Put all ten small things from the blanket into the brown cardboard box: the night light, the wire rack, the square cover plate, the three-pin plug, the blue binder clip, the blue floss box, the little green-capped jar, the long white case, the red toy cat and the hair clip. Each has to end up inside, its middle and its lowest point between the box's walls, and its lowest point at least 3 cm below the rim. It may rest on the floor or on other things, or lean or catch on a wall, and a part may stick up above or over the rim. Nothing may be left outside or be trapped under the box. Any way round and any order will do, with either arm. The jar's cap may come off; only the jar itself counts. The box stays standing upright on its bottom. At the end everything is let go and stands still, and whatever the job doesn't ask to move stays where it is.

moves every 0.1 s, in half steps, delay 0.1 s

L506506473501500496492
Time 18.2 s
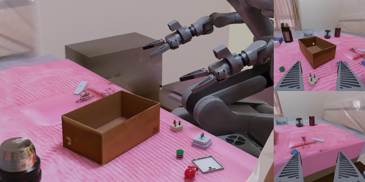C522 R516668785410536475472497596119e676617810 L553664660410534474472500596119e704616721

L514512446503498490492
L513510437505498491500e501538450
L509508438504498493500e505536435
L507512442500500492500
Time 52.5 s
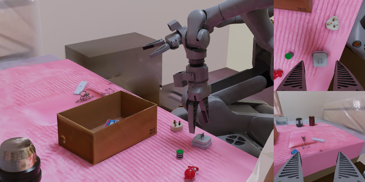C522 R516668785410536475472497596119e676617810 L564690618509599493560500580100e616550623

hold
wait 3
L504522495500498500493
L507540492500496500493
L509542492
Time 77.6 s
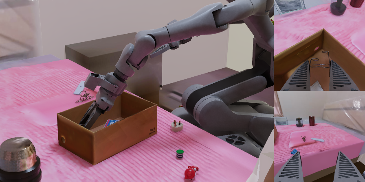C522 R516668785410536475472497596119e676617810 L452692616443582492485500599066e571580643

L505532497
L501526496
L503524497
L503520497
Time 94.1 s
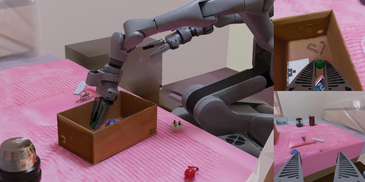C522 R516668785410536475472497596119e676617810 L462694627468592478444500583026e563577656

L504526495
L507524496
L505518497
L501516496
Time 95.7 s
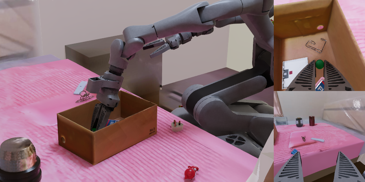C522 R516668785410536475472497596119e676617810 L463701627468592478444500583026e561582658

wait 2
L500500500499500502540
L500500500499500502540
L499498498500498500540
L499498498500500500517
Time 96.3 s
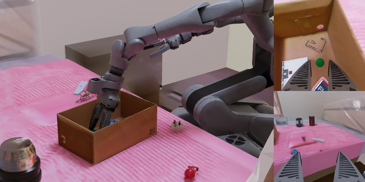C522 R516668785410536475472497596119e676617810 L463701627468592478444500583062e562581657

L502502507502500501508
L503502505
L499498498
L498498501
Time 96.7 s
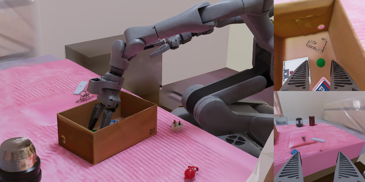C522 R516668785410536475472497596119e676617810 L463702627468592478444500583074e562581657

L498498501
L497498503
L497498503
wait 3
L504456501
L508414502
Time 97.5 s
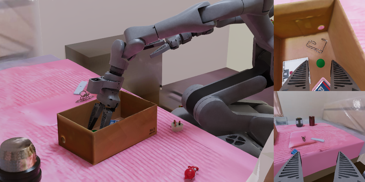C522 R516668785410536475472497596119e676617810 L463700627468592478443500582074e563580656

L513390500
L520390502
L530396505
L538404505
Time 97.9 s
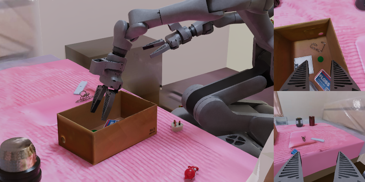C522 R516668785410536475472497596119e676617810 L467680629468592478443500582074e570567646

L546426508499498502500
L549442511499496502500
L557460513499492502500
L561468512498492501500
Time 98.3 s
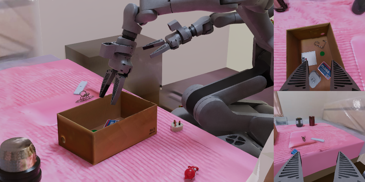C522 R516668785410536475472497596119e676617810 L477667632468592477442500581074e581558638

L567478514498492501500e549452484
L564478517499490504500
L556472521498490506500
L563482519499490504500e541448502
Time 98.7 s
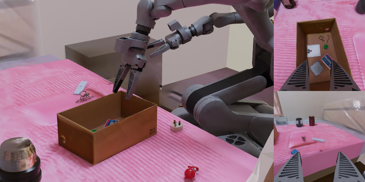C522 R516668785410536475472497596119e676617810 L491664636469592474436501577074e591550634

L561484519499490504500
L556482521498492506500
L565494520497490503500e531462507
L564496522497488503500e526460512
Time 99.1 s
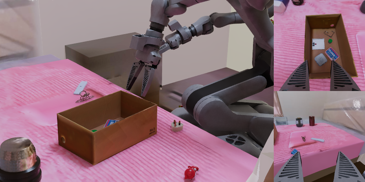C522 R516668785410536475472497596119e676617810 L505663639470591471431501572074e598543633

L560494523497490503500
L562502523499490504500
L565508520497490503500
L567512521498490501500e507482511
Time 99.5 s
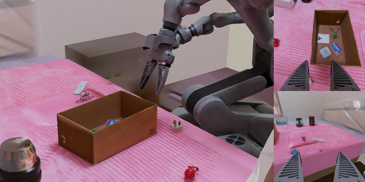C522 R516668785410536475472497596119e676617810 L518663644471590467425500566074e602537635

L565518520498490501500
L561524521498490501500
L561534519498490501500
L562542517498492501500
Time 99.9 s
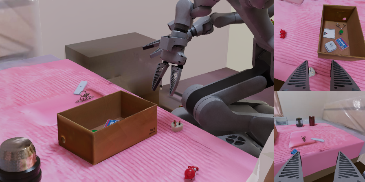C522 R516668785410536475472497596119e676617810 L531667648472589463420500560074e601536636

L555550517498492501500
L549554519498494499500
L529538513
L522534511500498500500
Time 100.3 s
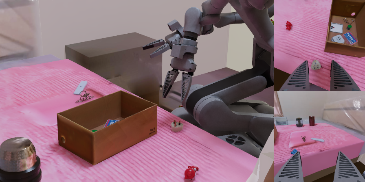C522 R516668785410536475472497596119e676617810 L541676650474588460416501555074e593541638

L520536510
L526540512500498500500
L517526507
L509522505
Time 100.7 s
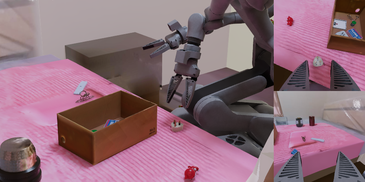C522 R516668785410536475472497596119e676617810 L545682652475588459415501553074e587546639

L503522505
L506524502
L506522502500500500500
L504518501
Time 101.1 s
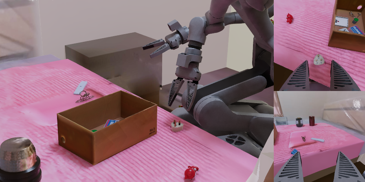C522 R516668785410536475472497596119e676617810 L547686652475588459415501553074e584549639

L501514502
L499512502
L499514502
L500514500
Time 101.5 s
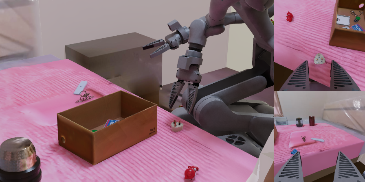C522 R516668785410536475472497596119e676617810 L548688652475588459415501552074e582551640

L500510500
L499506502
hold
hold
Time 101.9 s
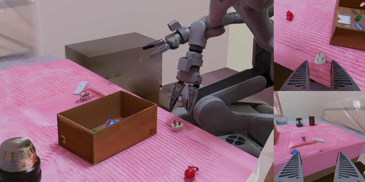C522 R516668785410536475472497596119e676617810 L548690652476588459415501552074e581553640

L496500501
L496500501
hold
hold
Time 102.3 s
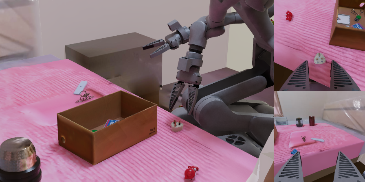C522 R516668785410536475472497596119e676617810 L548690652475588459415500553074e581553640

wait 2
L494524492
L490542484
L497546482
L498538487
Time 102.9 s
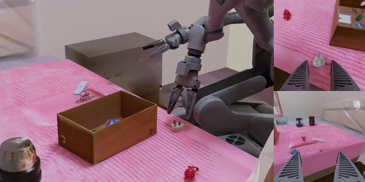C522 R516668785410536475472497596119e676617810 L546695650474588459415500553074e580556640

L497530491
L498524493
L501514496
L501512496
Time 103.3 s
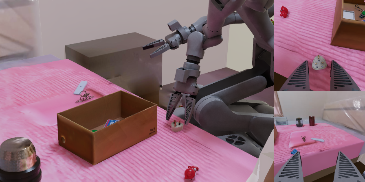C522 R516668785410536475472497596119e676617810 L545700648475588459415500553074e579560639

L499514496
L501514496
L501512498
L499512498
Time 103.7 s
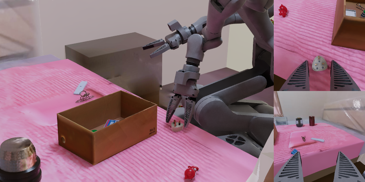C522 R516668785410536475472497596119e676617810 L545702647475588459415500553074e578562639

L499512498
L501510498
L502506501
hold
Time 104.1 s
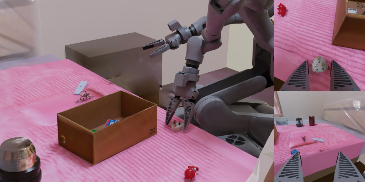C522 R516668785410536475472497596119e676617810 L544704647475588459415500553074e578563639

hold
hold
hold
L500500500500498500460
L498500499500498500460
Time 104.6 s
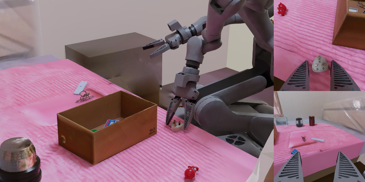C522 R516668785410536475472497596119e676617810 L544704647475588459415500553064e578564639

L500500500500498500460
L502500499500498500460
L502500499500500500460
L502500499500500500460
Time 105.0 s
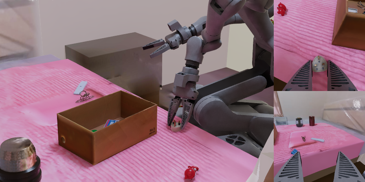C522 R516668785410536475472497596119e676617810 L544704647475588459415500553051e578563639

L502478501
L502456501
L499424498
L499402498
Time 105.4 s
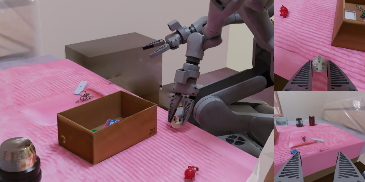C522 R516668785410536475472497596119e676617810 L545698647475588459415500552051e580559638

L492432498
L492474498
hold
L504500499
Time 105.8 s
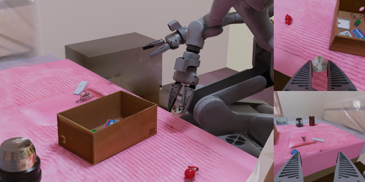C522 R516668785410536475472497596119e676617810 L544688647474588459415499553051e587549637

L504500499
L504500499
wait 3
L498460499
L494418498500504500490
L473400494499508502490
L461398490499508504490
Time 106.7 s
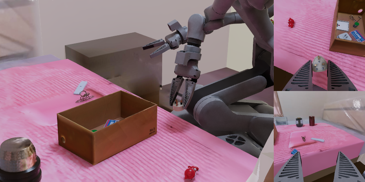C522 R516668785410536475472497596119e676617810 L545679647476588460416501554051e594542636

L450420485499508504490
L445440481501508504490
L439462479501508502490
L434476476499506502490
